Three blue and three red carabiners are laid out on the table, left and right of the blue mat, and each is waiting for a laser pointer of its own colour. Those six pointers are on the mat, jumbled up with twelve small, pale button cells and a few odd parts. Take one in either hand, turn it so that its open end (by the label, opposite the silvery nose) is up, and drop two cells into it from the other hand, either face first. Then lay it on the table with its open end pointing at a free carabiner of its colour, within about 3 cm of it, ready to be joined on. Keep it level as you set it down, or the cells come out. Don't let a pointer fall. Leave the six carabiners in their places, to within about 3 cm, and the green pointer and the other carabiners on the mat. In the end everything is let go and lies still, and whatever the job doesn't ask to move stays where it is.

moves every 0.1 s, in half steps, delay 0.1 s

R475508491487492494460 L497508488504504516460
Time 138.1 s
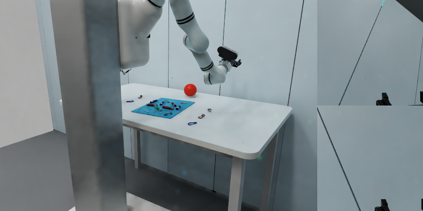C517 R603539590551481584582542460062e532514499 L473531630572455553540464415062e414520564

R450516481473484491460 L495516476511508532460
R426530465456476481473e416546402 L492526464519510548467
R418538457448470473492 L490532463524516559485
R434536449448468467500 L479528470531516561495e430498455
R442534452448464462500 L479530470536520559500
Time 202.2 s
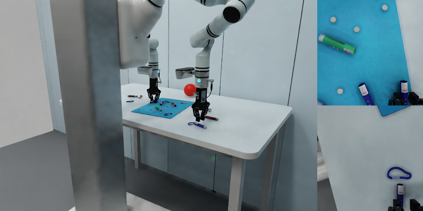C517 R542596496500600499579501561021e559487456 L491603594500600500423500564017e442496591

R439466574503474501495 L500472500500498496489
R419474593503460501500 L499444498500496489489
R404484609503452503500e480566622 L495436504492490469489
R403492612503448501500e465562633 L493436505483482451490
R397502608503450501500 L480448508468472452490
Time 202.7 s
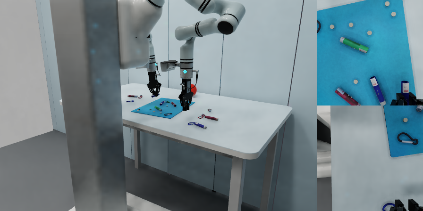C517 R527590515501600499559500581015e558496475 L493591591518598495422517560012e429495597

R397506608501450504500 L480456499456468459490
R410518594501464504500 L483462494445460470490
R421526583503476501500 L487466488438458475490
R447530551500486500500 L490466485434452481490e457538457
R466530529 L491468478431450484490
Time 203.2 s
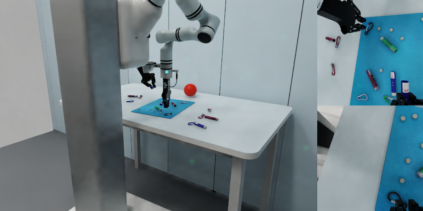C517 R506594538500600500531500595015e546503503 L491580590554578467422561516012e401499594

R488520507 L492470475432450486490
R493506503 L493472477431448489490
L494472479433446488490
L494472479435446487490
L493474481436446485490
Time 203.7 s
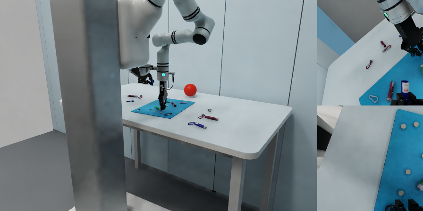C517 R504597540500600500530500595015e542505506 L490572585577549460437559450012e394507583

L493474481437446482490
L492474480440448479490
L490474480443450475490
L490474480447456476490
L492474480454460475490
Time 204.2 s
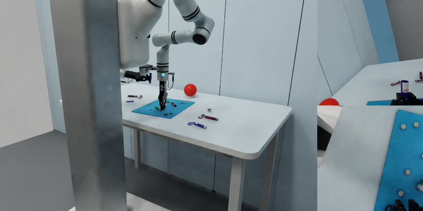C517 R503597540500600500530500596015e542505506 L488565580598514486484520404012e389516558

Re507490508 L495478487468472480490
Re507490508 L496486489479482485490
R503498501 L497490499490490491490
hold
hold
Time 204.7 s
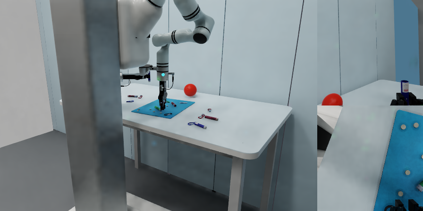C517 R503597540500600500529500596015e543504507 L487561577600500503503500400012e391518546

hold
hold
R494514502
R490528506
R490528506
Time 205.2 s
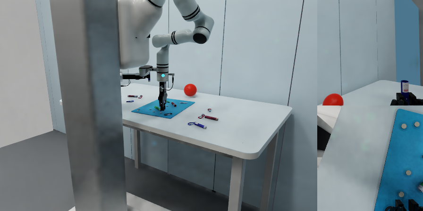C517 R503599541500600500530500596015e542504507 L487561577600500503503500400012e391518546

R490522502
R496516500
R496512500
R498508501
R497504499
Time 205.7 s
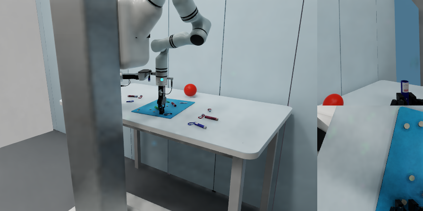C517 R502603541500600500530500596015e540506507 L487561577600500503503500400012e391518546

hold
hold
hold
R499502498500500500485
R499502498500500500486
R497500499500500500493
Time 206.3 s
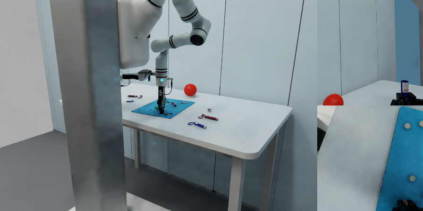C517 R502604541500600500529500596008e540506507 L487561577600500503503500400012e391518546

R498500501500500500493
R500500500500500500493
R501472504
R502444506
R503414525
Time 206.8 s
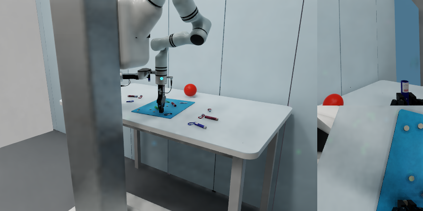C517 R501600541500600500530500595008e540505508 L487561577600500503503500400012e391518546

R508396538
R506390553
R506392558
R500396569
R497402574
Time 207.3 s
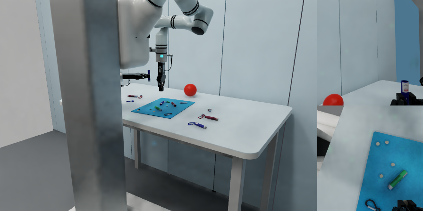C517 R501574553499600500530501595008e542494519 L487561577600500503503500400012e391518546

R487408581
R477412582
R458434573
R447456562
R451480539
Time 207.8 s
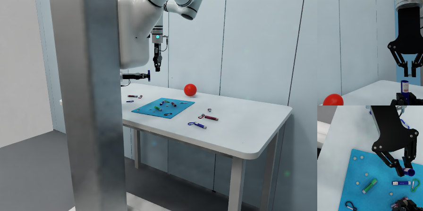C517 R497555571500600500531500595008e533479533 L487561577600500503503500400012e391518546

R459494521
R477500507
R488498503
hold
hold
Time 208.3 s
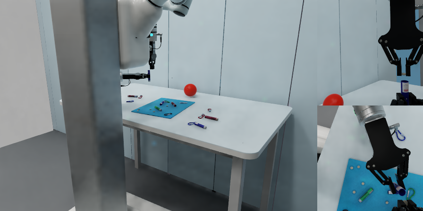C517 R490552576500600500530500595008e524476538 L487561577600500503503500400012e391518546

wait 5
R488506503
R476512505
R483508505
R496502501
R503500501
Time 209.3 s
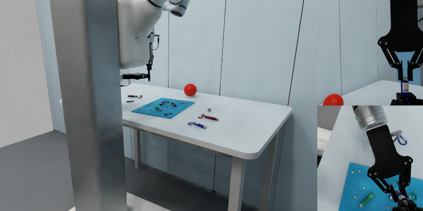C517 R486553577499600500529500596008e522476539 L487561577600500503503500400012e391518546

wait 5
R501500502500500500514
R501500502500500500508
R501500502500500500505
hold
hold
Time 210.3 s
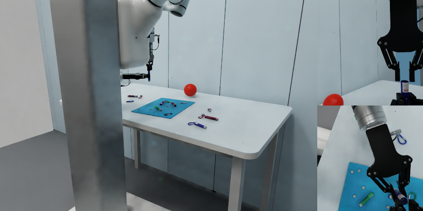C517 R487553577500600500530500596016e522476538 L487561577600500503503500400012e391518546

hold
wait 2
R524504484
R546506469
R556536441500494500500
R550564420500486500500
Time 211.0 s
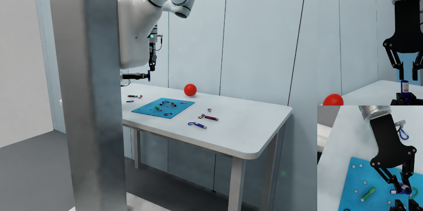C517 R492555573500600501528499596016e528479535 L487561577600500503503500400012e391518546

R527588412499480503500
R510598418499478503500
R496604426499480503500e523552450
R489608435499482503500e511546457
R487600456499488503500
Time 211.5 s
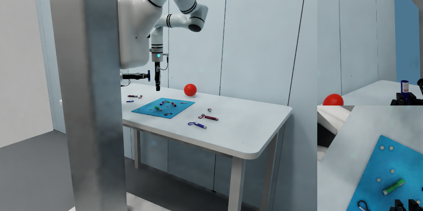C517 R497579553501600501508499600016e539493522 L487561577600500503503500400012e391518546

R488592470499494503500
R491568484
R492546490
R494522496
R496506495
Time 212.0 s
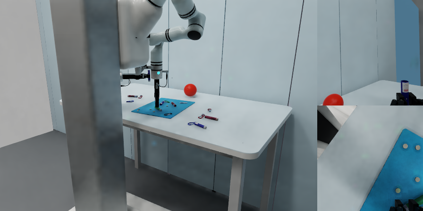C517 R496597548500600500504500600016e537501517 L487561577600500503503500400012e391518546

hold
hold
R490516497
R480530497
R481528497
R488522498
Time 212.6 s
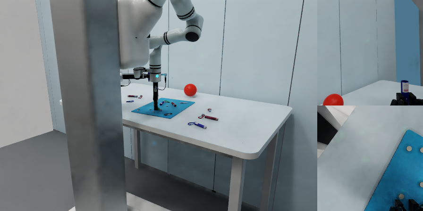C517 R494601548500600500504500600016e535502517 L487561577600500503503500400012e391518546

R496518500
R497512499
R497506497e500494506
Re503492507
hold
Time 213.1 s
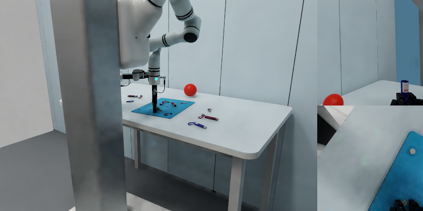C517 R493603548500600500504500600016e533503517 L487561577600500503503500400012e391518546

hold
hold
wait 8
R499502498498500501485
R499502498498500501485
R499500498500500500493
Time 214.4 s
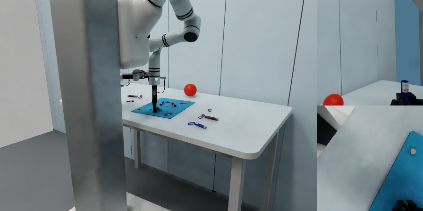C517 R493604548500600500504500600008e533502517 L487561577600500503503500400012e391518546

R497500499500500500493
R500500500500500500493
R501468504
R503436507
R514402525500508500493
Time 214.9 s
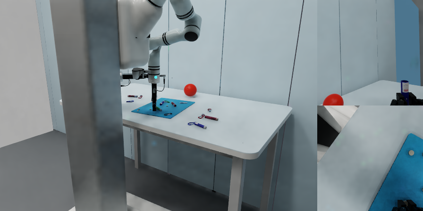C517 R493601547500600500504500600008e534502518 L487561577600500503503500400012e391518546

R523380536500516500493
R528376554501518497493
R528380560500520496493
R521386569501522497493
R513388577501520497493
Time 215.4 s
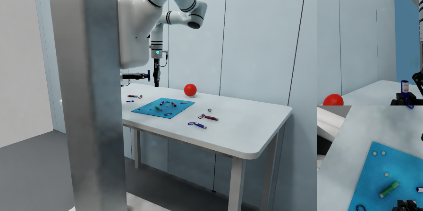C517 R496570559498600499521501598008e538487527 L487561577600500503503500400012e391518546

R490410577501514497493
R469430573501508497493
R458462547
R458488525
R473500509
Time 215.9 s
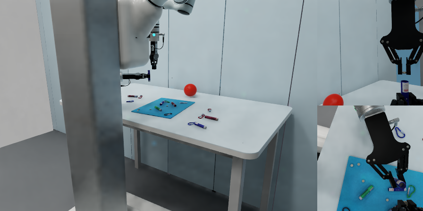C517 R492552576499600500530500595008e529474537 L487561577600500503503500400012e391518546

R490500502
hold
hold
R486504503
R474510506
R481508506
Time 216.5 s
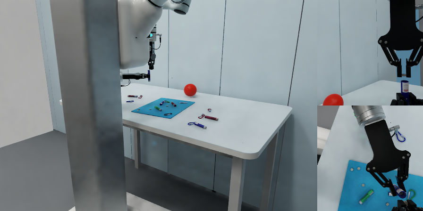C517 R489553577500600500530500595008e525474538 L487561577600500503503500400012e391518546

R494502502
hold
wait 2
R500500500500500500514
R500500500500500500510
R500500500500500500507
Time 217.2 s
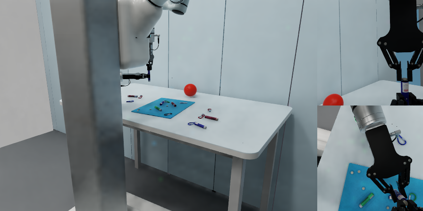C517 R486554577499600500530500595014e523474539 L487561577600500503503500400012e391518546

hold
hold
hold
hold
R500498500
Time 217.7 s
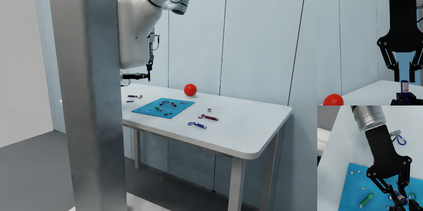C517 R486554577499600500530500595017e523474539 L487561577600500503503500400012e391518546

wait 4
R528500495500492500505 L478504511501510513490
R559502492500486500505 L457508521501518525490
R578520497502452499500 L433520527507526538490
R579536503504416499500 L422528520508536546490
R564544509503410501500 L423528522512540551490
R553546513503410501500 L428528520516540552490
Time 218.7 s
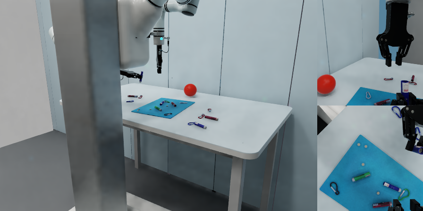C517 R499557577500600501489499599022e533475535 L476563581596523485485498401012e378510557

R544548513504408499500 L429530516522540549490
R537550513504408499500 L429532517524538551490
R531554513504408499500 L429532517527534552490
R529558514504408499500 L430532519531532550490
R523564510503408497500 L428538518535526551490
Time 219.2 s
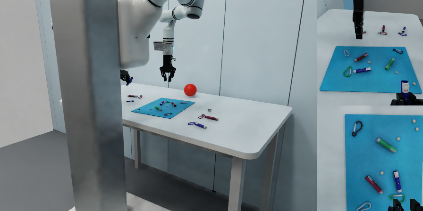C517 R511571581499600505409497542022e537480531 L456572584562570465452498412012e371490580

R522570511503410497500 L429540522538522552490
R514580509501430497500 L426546521540518551490e517466538
R512588508502456499500 L431548526541516548490e528498528
R500572500500480500500 L431562517537512545490
R496554495 L438572516537510543490
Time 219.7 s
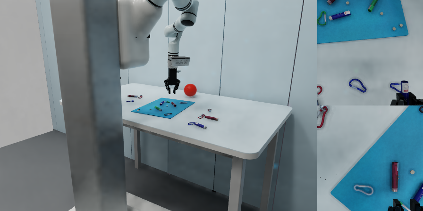C517 R517589585499600507402500478022e531486531 L436585588516598486442498419012e374481590

R492528497 L458570508523508525490
R493508499 L484562502509506507490
R496500500 L486550501
L492538497
L499526498
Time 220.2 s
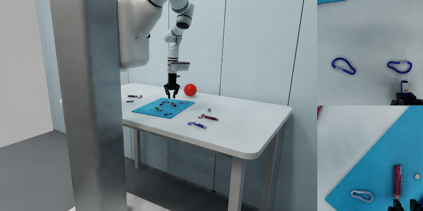C517 R517594584499600506403500478022e527489532 L428600590500600500439500421012e380492589

L499518498e500516485
L500508500e498512490
hold
hold
hold
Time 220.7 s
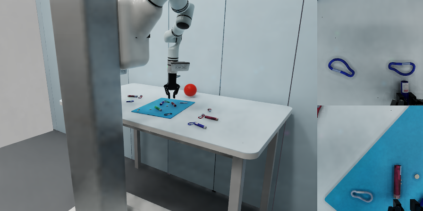C517 R517594584499600506402500478022e527489531 L427603589500600500439500421012e380494587

hold
R506512483 L500500500500500500514
R511522463 L500500500500500500511
R515530462 L500482500500500500508
R513530473 L500462500
R507524484 L501462502
R501520491 L497470503
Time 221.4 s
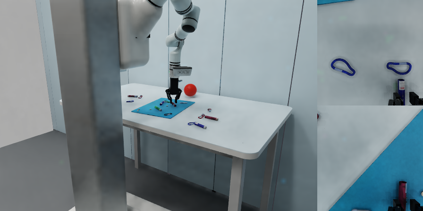C517 R519600578499600506402500478022e532493527 L428599589500600500439500421022e379492588

R499516496 L498484501
R497512497 L500496500
R497506497
R497502499
hold
